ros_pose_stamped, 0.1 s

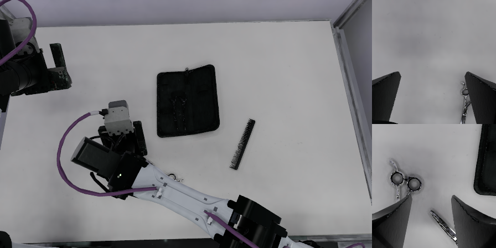R 326 162 66, 75 11 -65, 14 -99 0, 53. L 448 342 187, 60 9 -79, 14 -99 -1, 87. Camera 152 0 761, 29 0 -96, -2 -100 0
right_pose: {position: {x: 0.3256, y: 0.1621, z: 0.0663}, orientation: {x: -0.907, y: -0.065, z: -0.415, w: 0.029}}
right_gripper: {position: 0.0531}
left_pose: {position: {x: 0.4485, y: 0.3421, z: 0.1873}, orientation: {x: -0.945, y: -0.063, z: -0.319, w: 0.025}}
left_gripper: {position: 0.0870}

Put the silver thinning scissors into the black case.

right_pose: {position: {x: 0.2954, y: 0.1966, z: 0.0644}, orientation: {x: -0.894, y: -0.062, z: -0.443, w: 0.026}}
right_gripper: {position: 0.0542}
left_pose: {position: {x: 0.4542, y: 0.3413, z: 0.1942}, orientation: {x: -0.942, y: -0.056, z: -0.331, w: 0.022}}
